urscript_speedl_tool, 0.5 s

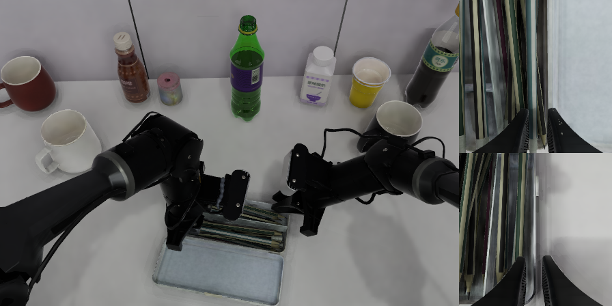R 80 677 338, -65 75 11, 18 1 98, 11. L -67 653 288, 5 100 -4, -21 -3 -98, 13. Camera 713, -1 84 55, 100 1 0

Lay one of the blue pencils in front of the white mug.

speedl(in_tool([0.000, 0.000, 0.000, 0.00, 0.00, 0.00]), a=5) # right
rq_move(254) # right
speedl(in_tool([0.000, 0.000, 0.001, 0.00, 0.00, 0.00]), a=5) # left
rq_move(223) # left
